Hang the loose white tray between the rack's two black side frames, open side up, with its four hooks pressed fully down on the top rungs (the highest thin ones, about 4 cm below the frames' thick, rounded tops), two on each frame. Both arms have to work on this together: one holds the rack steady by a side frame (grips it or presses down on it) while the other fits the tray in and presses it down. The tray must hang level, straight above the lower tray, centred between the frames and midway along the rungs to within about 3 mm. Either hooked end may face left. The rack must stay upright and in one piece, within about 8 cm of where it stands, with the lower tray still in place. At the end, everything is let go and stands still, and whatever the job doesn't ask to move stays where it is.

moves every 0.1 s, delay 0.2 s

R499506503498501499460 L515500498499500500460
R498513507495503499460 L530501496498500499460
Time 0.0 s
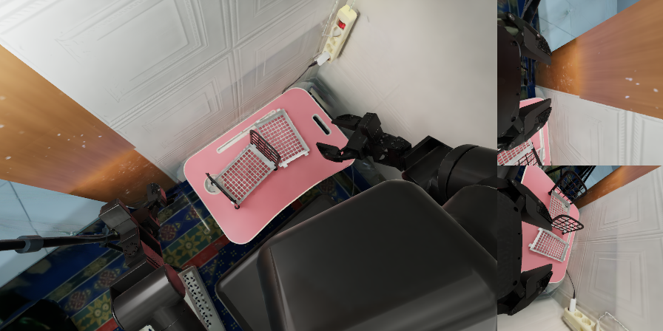C577 R553730330432558546557503582082e628641239 L416706279459560569585499552082e490663170

R497515510494504499460 L540503495498501498461
R497515510494504498462e501505519 L540504495498501498472e508494479
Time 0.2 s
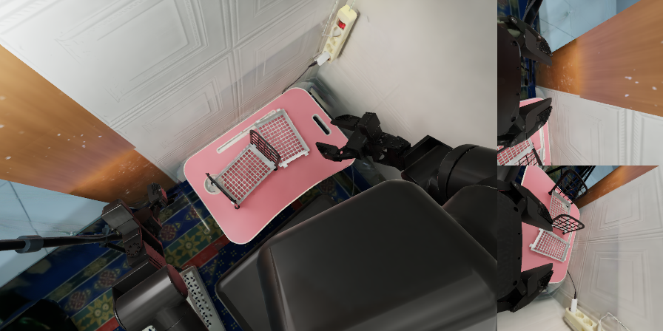C577 R553732331433559545558504581074e628642240 L418705279458560568585499553074e491662169

R497516509495504498479e502504521 L539505494498501499490e504493478
R497516508495503498489 L540505494498502499500
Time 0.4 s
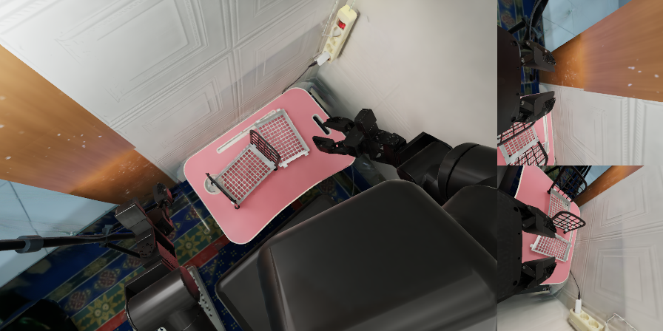C577 R552735333435562544561507579045e627644242 L426706278459562567585499553046e494662167

R497517507494503498500 L540506495498501498500
R497516510494503498500 L539507495498500498500
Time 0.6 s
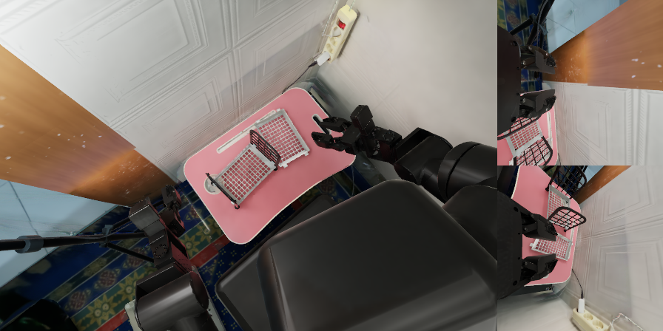C577 R552738335437564544563509577032e627645246 L433706277459563567585500552041e496660163

R496515510494504499500 L539507495497500498500e503494485
R497516509494504498500 L540509495497501498500e498493484
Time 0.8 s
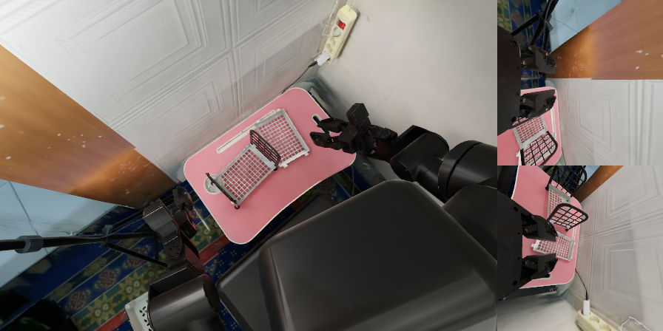C577 R552741336439567542565512575030e626646249 L440708276460564566585500552041e499659161

R497516509494504498500e493507516 L539510495498502498500
R497515509495504499500e493507517 L540511495498501498500
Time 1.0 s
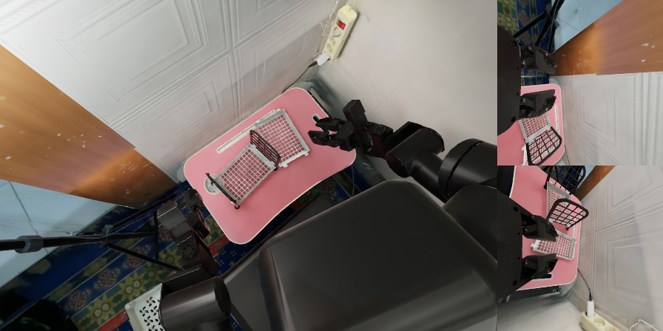C577 R551744338441569541567514573030e624648251 L448709275460566564585500553041e500658158

R498516509495503498500 L537514494497501498500
R497517508494503498500 L537515496497501498500e500496492
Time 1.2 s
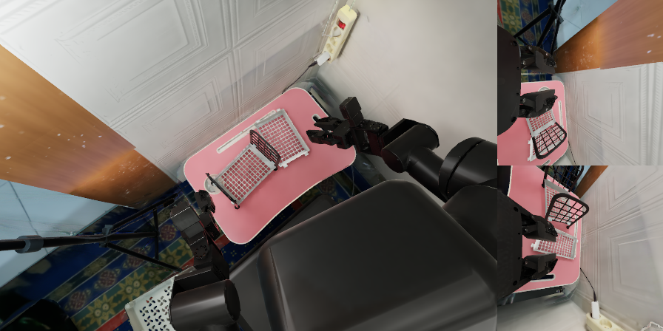C577 R550747339443571540569516570030e623650254 L455711274462567564586500552041e501657156

R497516510494504498500 L535517495497501498500e496497493
R497515510494504498500 L536521495497502498500
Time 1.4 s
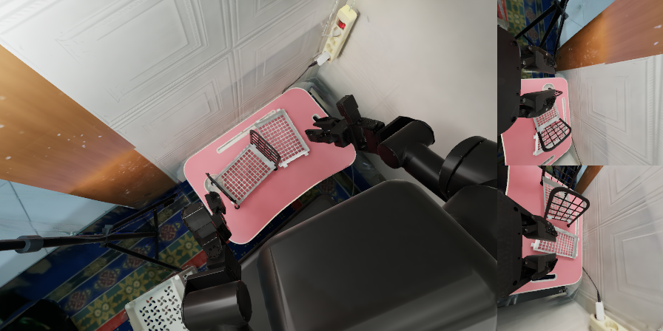C577 R550751341445574538571519567030e620652258 L463714273462569562585500552041e503656154

R497516509494504498500 L533523495496501498500
R496516509495504499500 L532525494496501498500
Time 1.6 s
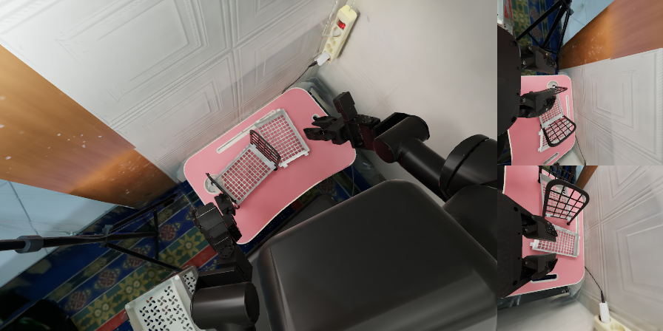C577 R550754343447577536574520565030e618653261 L470718272464570561586500551041e503656153

R497516509494504499500 L529526497497500498500e497502502
R497517508494504498500 L526530496496500498500e493503504
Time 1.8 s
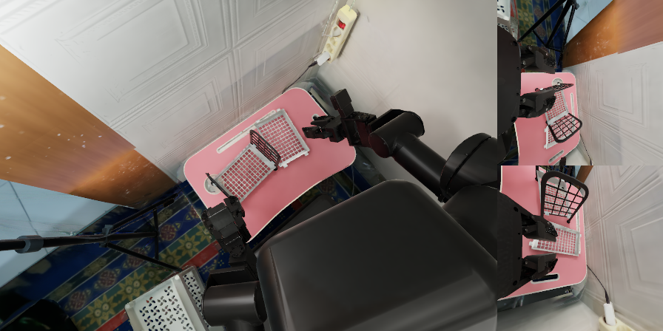C577 R549756344448578535575522563030e615655263 L475721271465572560586500551041e504655153

R497515509494503498500 L524531497496502498500
R496516508494503499500 L519532498497501498500
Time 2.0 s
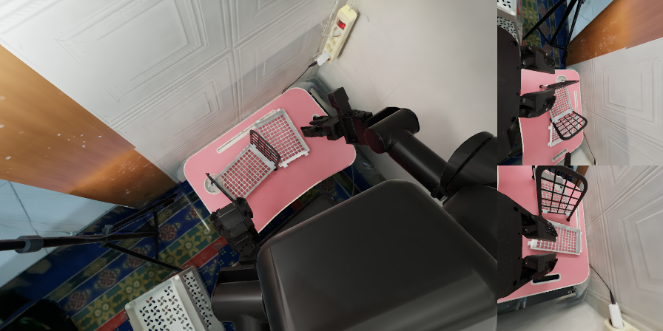C577 R549760346450580533577523560030e612656265 L480727270465574558586501551041e504656154

R497516509494504499500 L515534498497501498500
R497515508494504498500 L512532499497501498500e491506511
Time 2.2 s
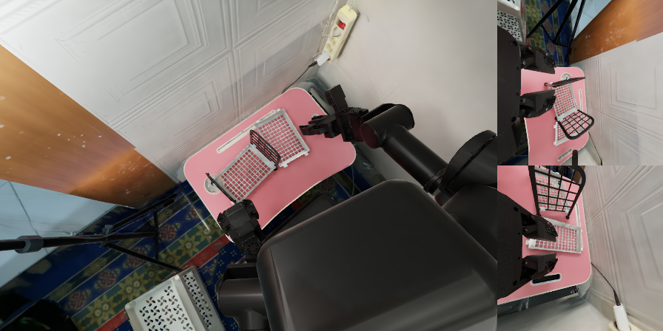C577 R548763348452582531578525557030e609657269 L484733270467576556586501550041e504656155

R497509504496502499500 L507520500e487506508
R497507504497502499500 L503516501498500500500
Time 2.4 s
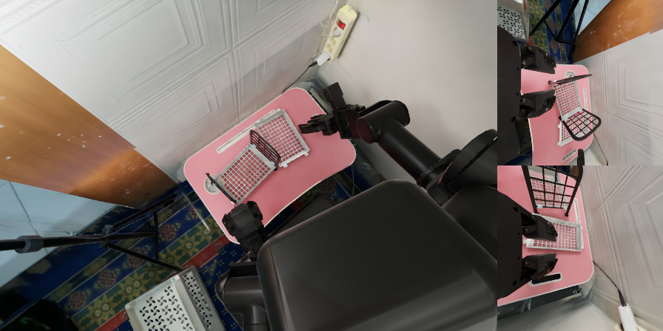C577 R548766349454584529580526554030e606658272 L487740269468578555587500550041e504657157

R498508503497502499500 L502517501
R497508504497502500500e494499513 L503517500498500499500e490504508
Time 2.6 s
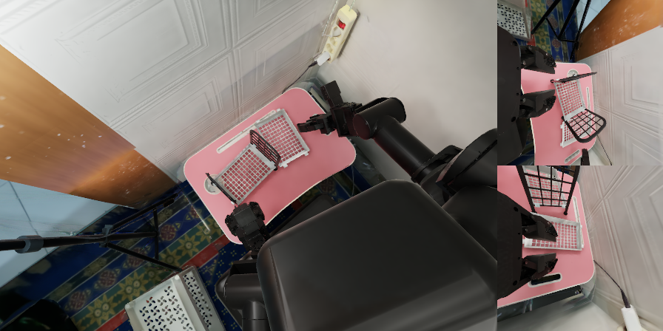C577 R548768350455585527581527552030e603659275 L488744269469579553587501550041e502658159

R498507503e496499512 L502514500e486504506
R501506503499501499500 L499511501
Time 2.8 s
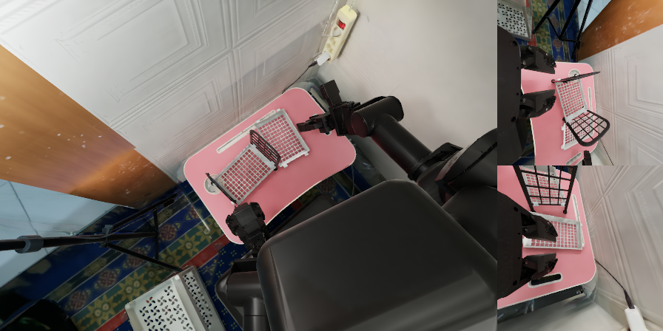C577 R547769351455585526582528550030e602659276 L489747269469579552587501550041e501659160

R500504502 L501509501
R499503502498501499500 L501508500499501499500
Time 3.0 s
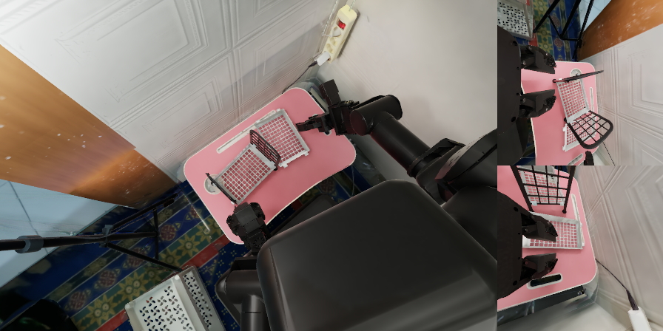C577 R547770351456586526582528549030e602658278 L489750269469580552587501550041e499660161

R499504501 L501507501e491502505
R498503502 L501507501e489502505
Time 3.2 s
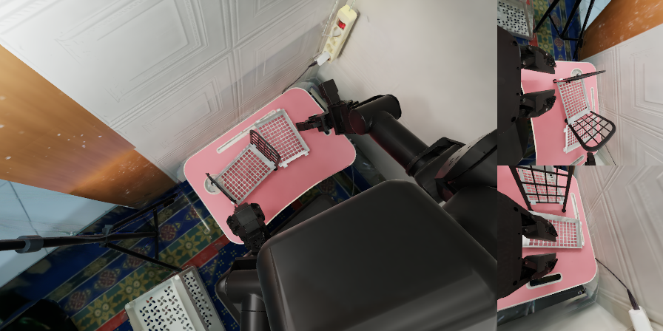C577 R547771352456586525583528548030e601659279 L489752269470580552587501550041e498660162

R499504501499501500500 L500508500
R499502501 L501505500
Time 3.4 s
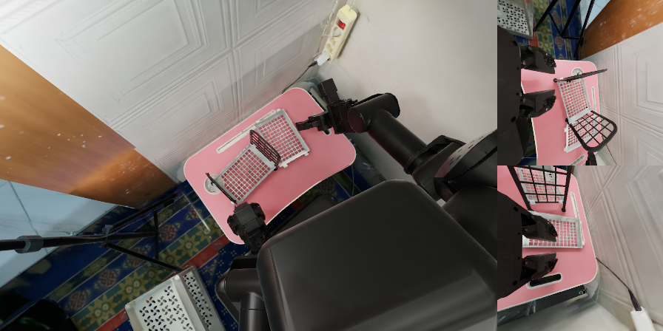C577 R547772352457587524583528548030e600659280 L489753269470580551587501549041e496660163

hold
hold
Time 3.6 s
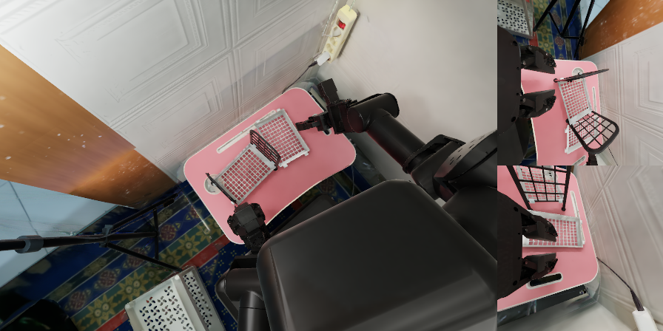C577 R547772352457587524584528547030e599659281 L489754269470580551587501549041e496661163

hold
hold
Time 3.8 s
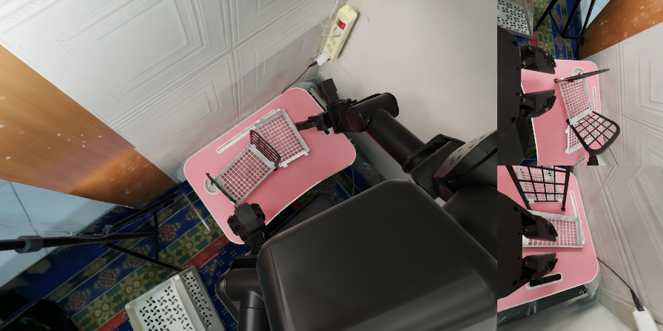C577 R547772353457587524584528547030e598659281 L490754269470580551587501549041e496661163

R494513498 L497502504503494503500
R490525496 L494504507507489506500
R490529493 L497507506508487506500
R494526494 L498509504508487506500e513504518
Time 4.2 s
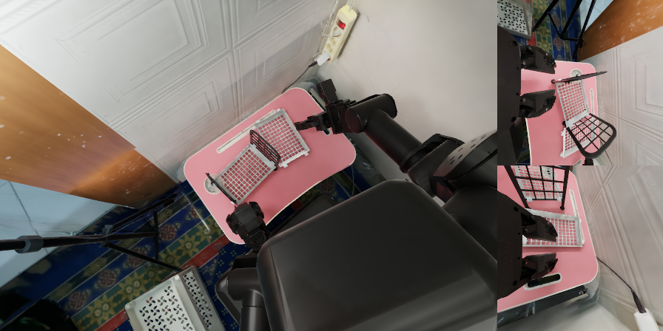C577 R546775353457587525584528547030e596659282 L488754271465577553584502554041e498661164

R497514498 L499506502504492503500e499504513
R497509497 L498506504504493504500
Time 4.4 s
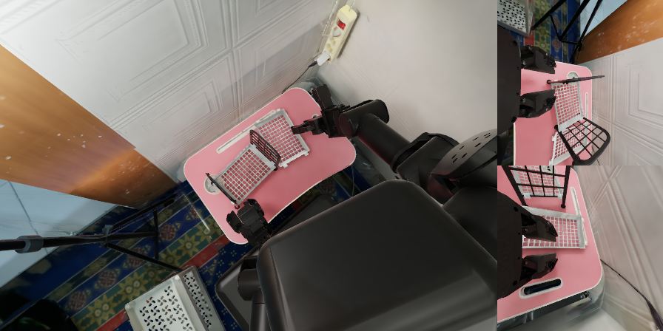C577 R544782351457587525584528547030e590659285 L487756272454571554577501564041e502661168

R498509500 L493504508508489506500
R498507498 L496509507505493504500
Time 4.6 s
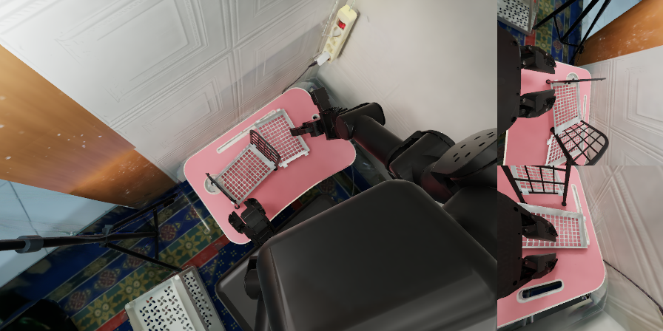C577 R543783351457587524584529547030e588659286 L486757273451569553575502567041e503662171

R499503498 L494510505e490504518
L490507505e482505513
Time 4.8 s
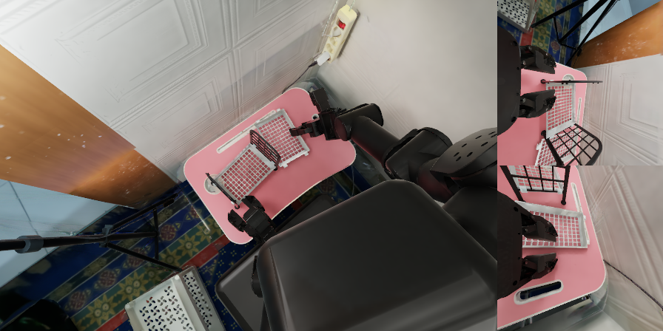C577 R543785351457587524584529547030e586659287 L486758274445565553570500571041e505663175

L493505506
L496504505
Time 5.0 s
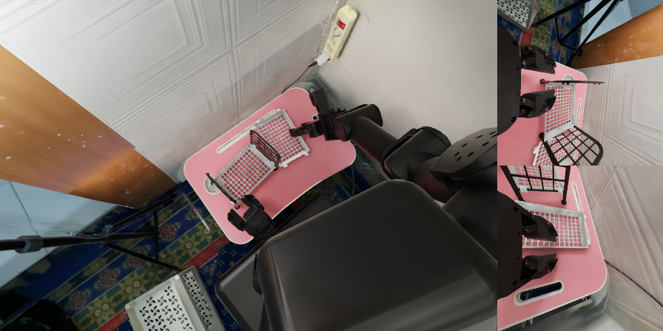C577 R543785351457587524584529547030e585659288 L485760275444564553569501573041e504663179

L496504504
Re503498505 L496504504e489502510
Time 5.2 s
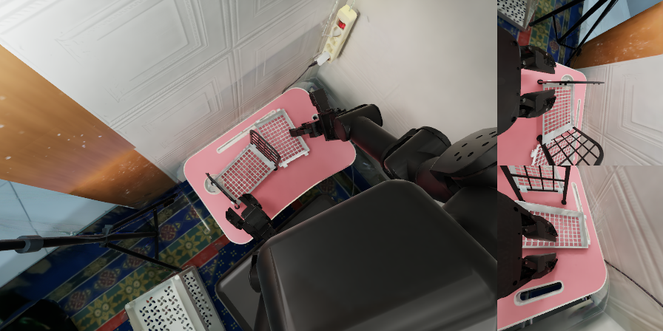C577 R543785351457587524584529547030e585659288 L483761276444564553569501572041e502664181

Re503498505 L495505504e487502511
R503501500 L496503503
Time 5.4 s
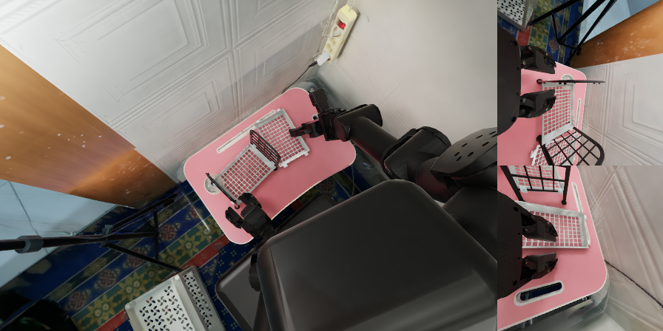C577 R542785350456587524584529546030e586659288 L483762277444564553569501572041e501664182

L498501501
hold
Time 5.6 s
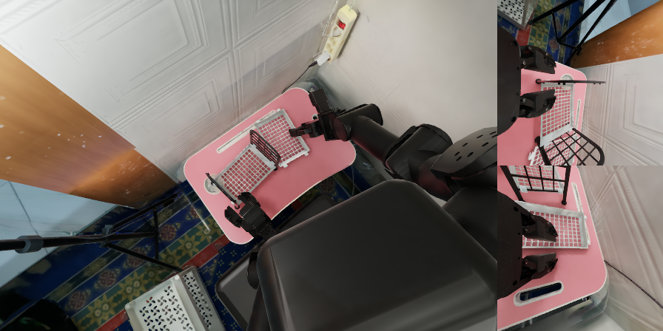C577 R543785351457587524583528547030e586659288 L482762278444564553569501572041e499664184

hold
hold
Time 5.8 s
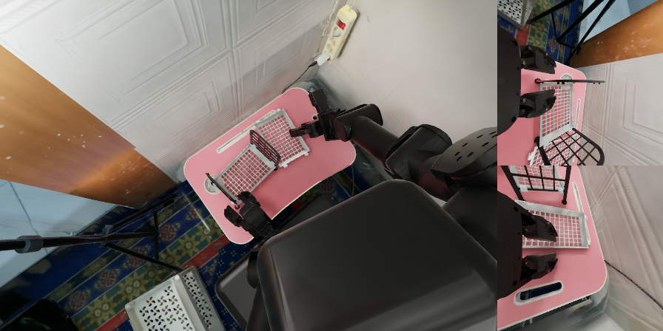C577 R543785350457587524584528547030e586659288 L482762278444564553569501572041e498664184

hold
hold
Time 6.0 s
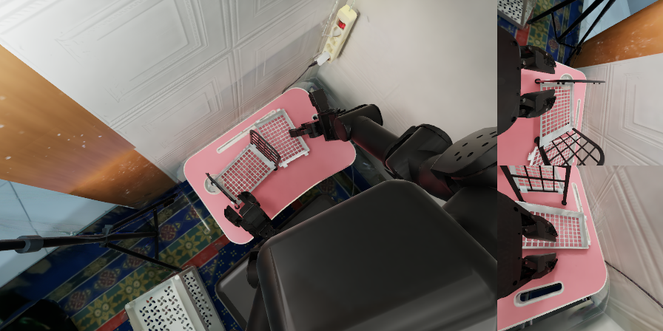C577 R542785350457587524584529547030e586659288 L482762278444564553569501572041e498664184

hold
R500500501500499500470 L499500499500499500460
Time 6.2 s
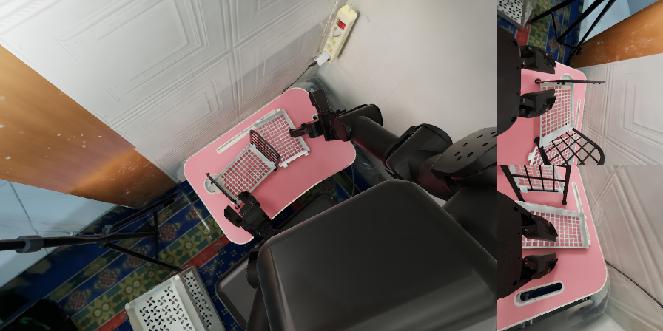C577 R543785350457587524584529547030e586659288 L482763278444564553569501572041e498664184

R500500501500499500470 L499500500500499500460
R500499500500500500477 L500500500500500500467
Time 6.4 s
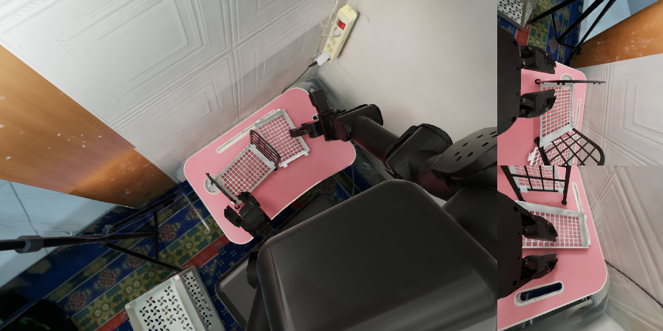C577 R543785350457587524584528547023e586658289 L482763278444564553569501572033e498664184

R500500499500500500495 L501499501500500499487
hold
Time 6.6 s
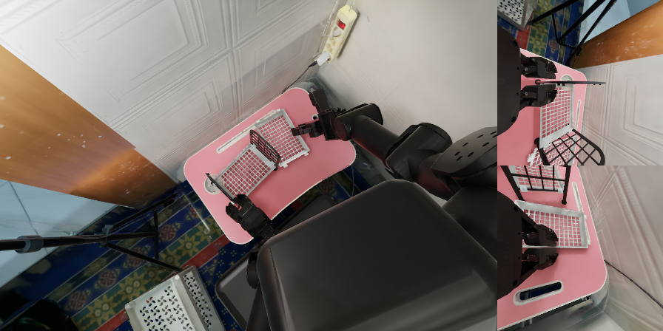C577 R543785351457587524583528547002e586658289 L482763278444564553569501572005e498664184

hold
hold
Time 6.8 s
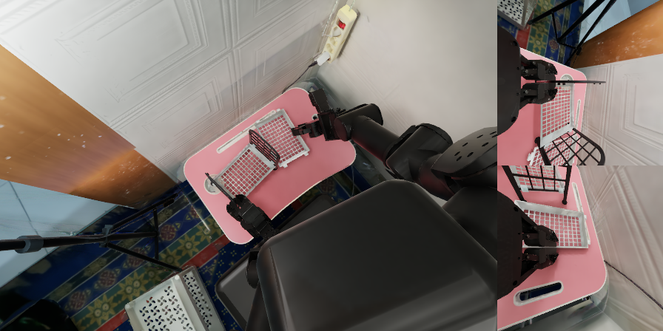C577 R543785350457587524583528547002e586659289 L482762278444564553569501572005e498664184

hold
hold
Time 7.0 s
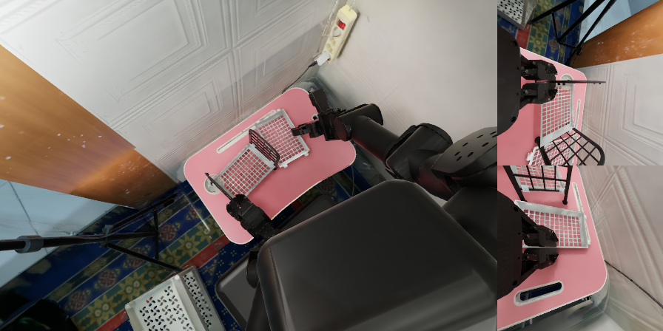C577 R543785350457587524583528547002e587659288 L482762278444564553569501572005e498664184

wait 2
R510496495500501500498
R520493489500503500498
R530494482500507499498
R530496478500511500498
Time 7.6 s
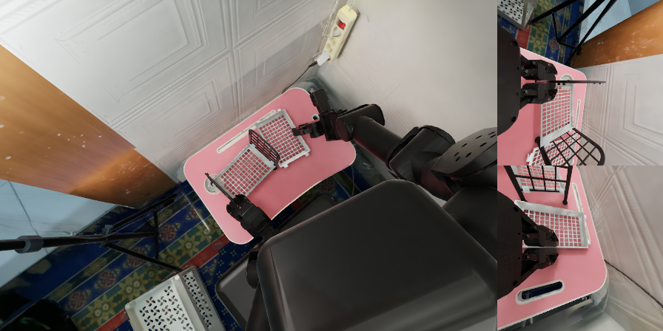C577 R545784350457587525584528546002e590659286 L482762278444564553569500572005e498664184

R528497478500511501498
R526499477499511501498
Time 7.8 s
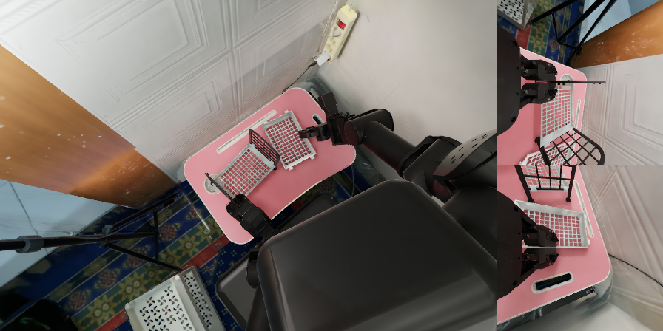C577 R552783345460587528588528539002e598659278 L482762278444564553569500572005e498664184

R523499480500511500498
R519499482500510500498
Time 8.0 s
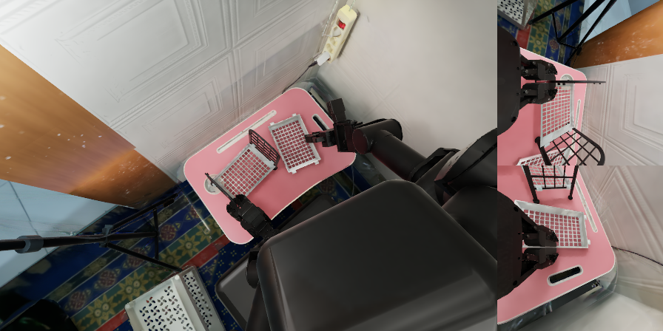C577 R558783340462587530590528532002e602660272 L482762278444564553569500572005e498664184

R515499485500508501498
R509498493501505501498
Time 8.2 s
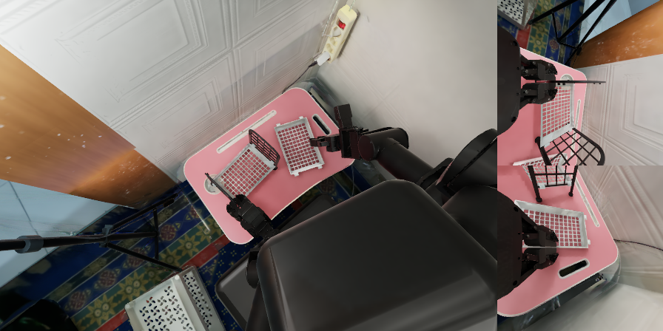C577 R561783337464587533592528527002e604659268 L482762278444564553569500572005e498664184

R507500495501504500498e508497496
R505501494500504500498e508497498
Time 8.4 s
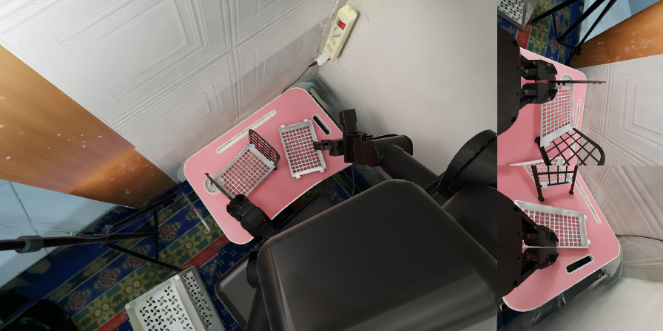C577 R565783334465587535593528522002e606659264 L482762278444564553569500572005e498664184

R507502491500503500498
R505502491
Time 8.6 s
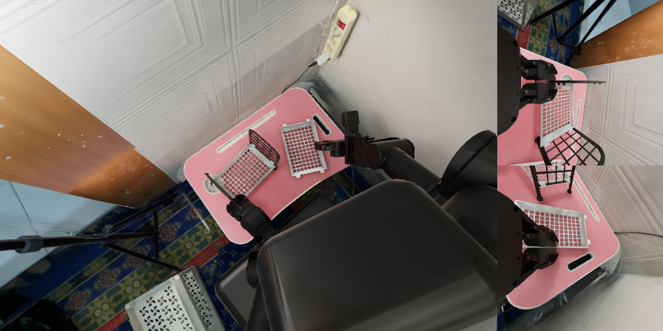C577 R566783334467587536594528519002e607659263 L482762278444564553569500572005e498664184

R504502493500503500498
R504501496500503500498
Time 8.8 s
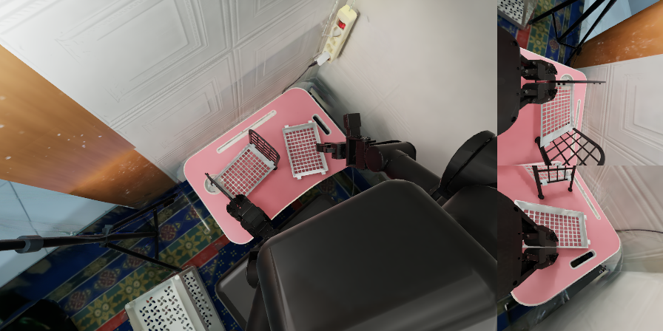C577 R567784332467587536594528518002e608658263 L482762278444564553569500572005e498664184

R503502495
R503503497500502501498e504498503
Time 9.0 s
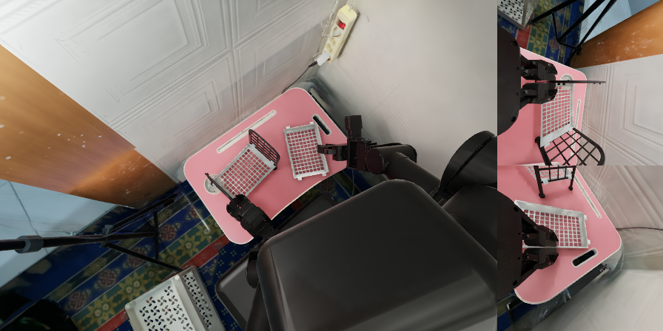C577 R568784331468587537595528517002e608658261 L482762278444564553569500572005e498664184

R502502498e504498504
R502502497
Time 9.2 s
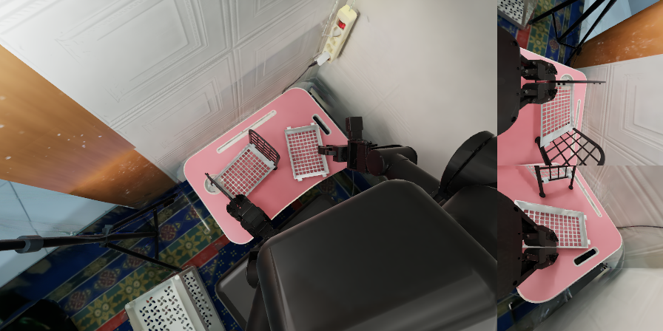C577 R568785331468587538595528515002e608658261 L482762278444564553569500572005e498664184

hold
hold
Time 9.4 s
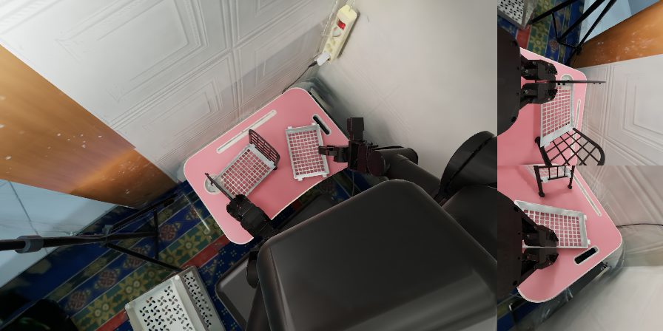C577 R569785331468587538595529514002e609658262 L482762278444564553569500572005e498664184

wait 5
R500500500500500500516
R500500501500500500516
R500500500500500500514
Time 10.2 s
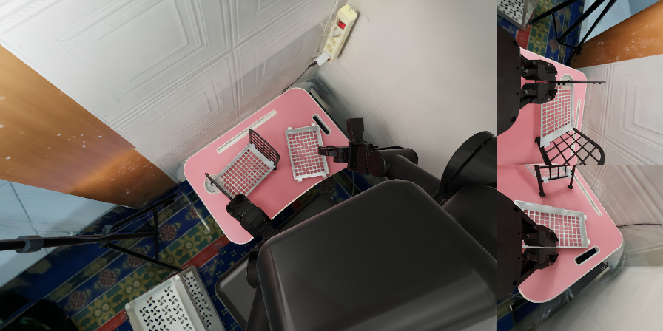C577 R569785330468587538595529514003e609658262 L482762278444564553569500572005e498664184

R500500500500500500506
hold
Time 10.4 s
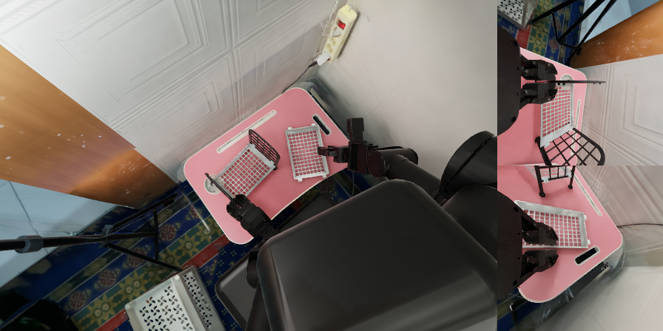C577 R569785330468587538595529514013e609658262 L482762278444564553569500572005e498664184

hold
hold
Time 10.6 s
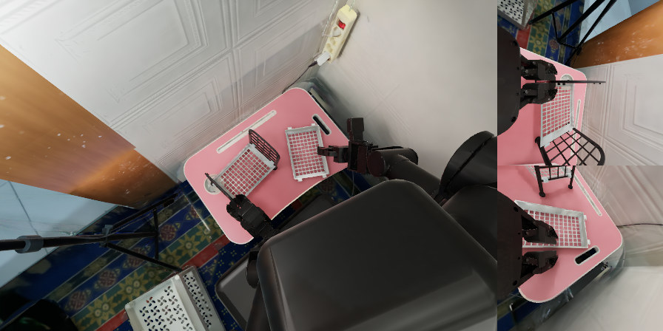C577 R569785330468587538595529514016e609658262 L482762278444564553569500572005e498664184

hold
R499500500492497498500
R499500499484495497500
R497496507483494498500
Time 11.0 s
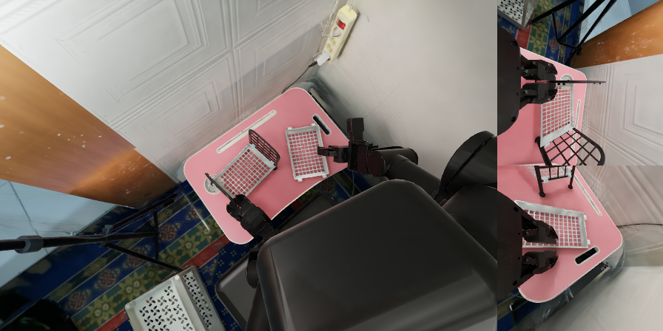C577 R570786328469589532595528514017e609658265 L482762278444564553569500572005e498664184

R497498507482494498500
R499502502481494497500
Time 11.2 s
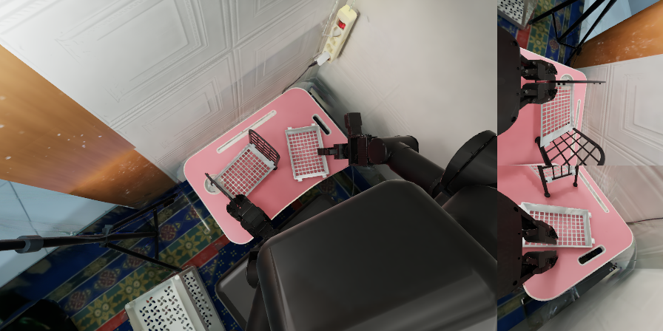C577 R569785329469592523595528514017e609657270 L482762278444564553569500572005e498664184

R498502503481494497500
R498501503489497498500
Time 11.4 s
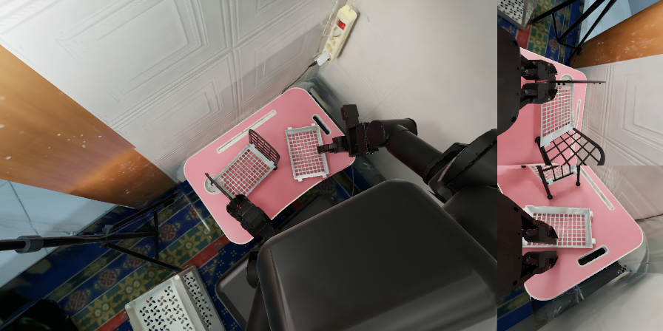C577 R569786329471595505595528515017e604656282 L482762278444564553569500572005e498664184

R500499504497500499500
R502501498
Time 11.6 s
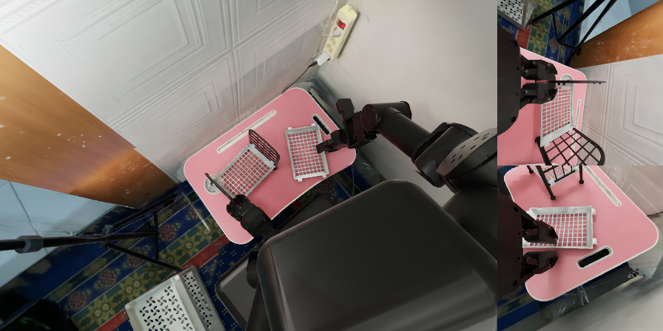C577 R568786330471596497595529515017e600656288 L482762278444564553569500572005e498664184

R502501497
R501500498
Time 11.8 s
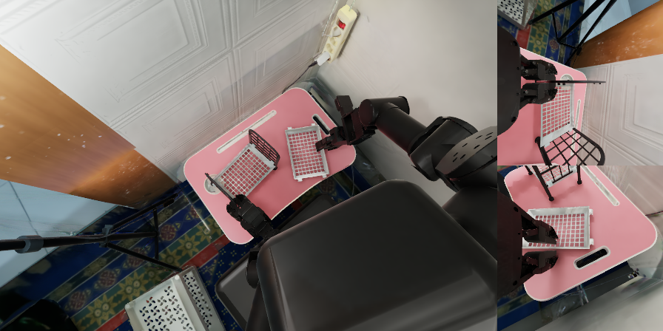C577 R568786330472596496595528515017e598655291 L482762278444564553569500572005e498664184

hold
hold
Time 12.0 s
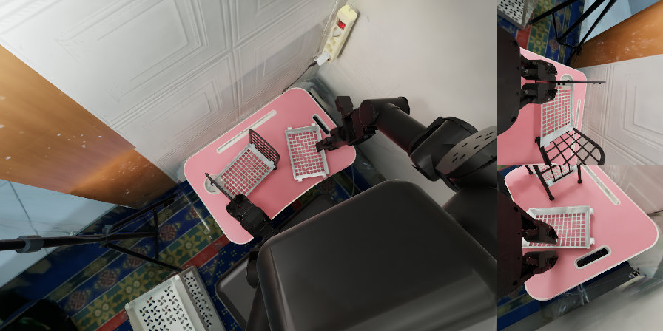C577 R569786330472596496595528515017e598655291 L482762278444564553569500572005e498664184

hold
hold
